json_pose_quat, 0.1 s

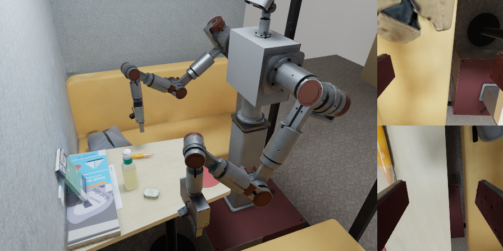R 521 -214 121, -3 4 -100, -18 -98 -4, 58. L 473 435 117, 1 1 -100, 4 -100 -1, 84. Camera 698 1011 958, -28 -78 -56, -94 34 0
{"right": {"position": [0.521, -0.214, 0.121], "rotation": [0.019, -0.996, 0.089, 0.015], "gripper": 0.058}, "left": {"position": [0.473, 0.435, 0.117], "rotation": [0.003, -1.000, -0.018, -0.004], "gripper": 0.084}}

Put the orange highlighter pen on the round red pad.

{"right": {"position": [0.547, -0.165, 0.120], "rotation": [0.020, -0.994, 0.099, 0.050], "gripper": 0.054}}
